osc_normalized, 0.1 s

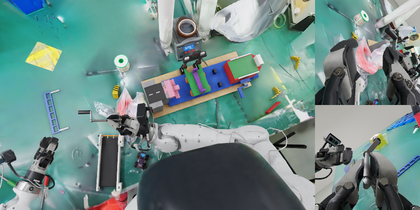R 360 169 234, 46 81 35, 81 -22 -55, 7. L 333 376 250, 84 -50 -20, -17 -59 78, 32. Camera 193 25 1044, 21 -5 -98, -25 -97 0

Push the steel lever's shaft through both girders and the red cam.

[0.000, 0.000, 0.000, 0.000, 0.000, 0.000, 1.00, 0.014, -0.049, -0.017, -0.107, -0.009, 0.019, 0.46]
